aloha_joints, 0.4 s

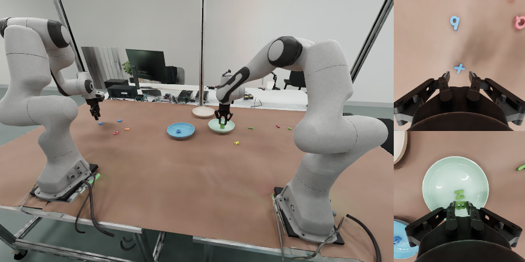R joints 16 40 16 -100 -15 139 10, 575 -196 63, 0 0 -100, -27 -96 0, 29. L joints 21 24 4 -126 -2 150 47, 504 755 66, -1 1 -100, -92 -40 0, 52. Camera -470 -168 625, 84 13 -53, 16 -99 0
[0.358, 0.424, 0.067, -2.203, -0.037, 2.624, 0.821, 0.61, 0.272, 0.706, 0.277, -1.750, -0.265, 2.420, 0.175, 0.34]

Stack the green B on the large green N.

[0.365, 0.429, 0.068, -2.198, -0.038, 2.622, 0.830, 0.61, 0.281, 0.719, 0.274, -1.727, -0.271, 2.399, 0.177, 0.00]
